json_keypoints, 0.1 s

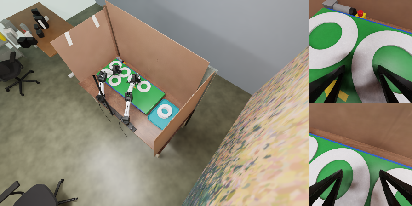R 597 114 105, 73 29 -61, 37 -93 1, 80. L 516 457 72, 62 29 -73, 42 -91 -1, 71. Camera -278 -984 2001, 34 30 -89, 66 -75 0
{"right": {"points": [508.5, 79.3, 178.5, 577.9, 160.5, 104.5, 615.3, 68.0, 105.2]}, "left": {"points": [441.3, 421.5, 158.7, 535.1, 415.3, 71.2, 496.9, 498.4, 72.2]}}

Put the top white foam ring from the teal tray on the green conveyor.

{"right": {"points": [496.5, 41.7, 193.0, 567.2, 122.1, 119.1, 603.1, 28.3, 119.6]}, "left": {"points": [446.5, 421.8, 211.4, 548.2, 418.6, 133.0, 509.8, 502.2, 133.7]}}
